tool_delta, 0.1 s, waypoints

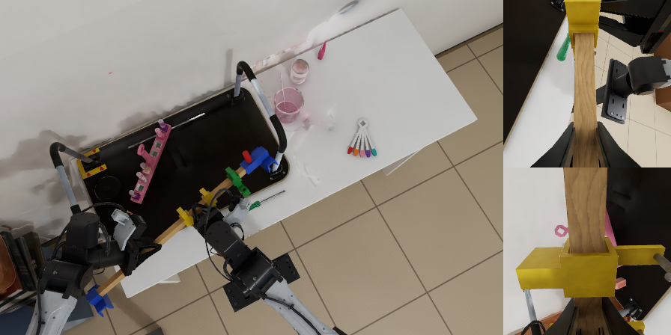R -129 1033 171, -57 49 66, 32 87 -37, 16. L -234 1031 85, 77 60 23, 58 -49 -65, 16. Camera 1249, 0 97 26, 100 0 0

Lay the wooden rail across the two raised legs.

R500500502500501500484 L500501501500500500518
